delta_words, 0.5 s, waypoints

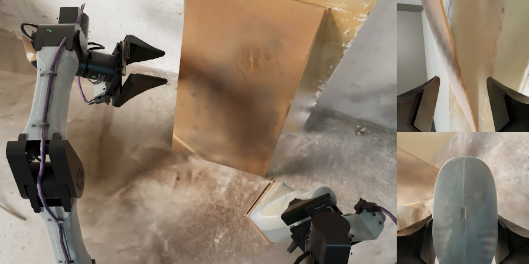R 214 853 212, 23 59 78, 62 53 -58, 62. L -83 763 495, 88 47 6, -9 4 100, 65. Camera 1029, 0 91 42, 100 0 0

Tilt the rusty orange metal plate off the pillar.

R right 90 up 10 away 50 tipaway 13 cw 11 tipleft 34 close 41 L right 64 down 10 near 14 tipnear 10 cw 7 tipright 5 close 20
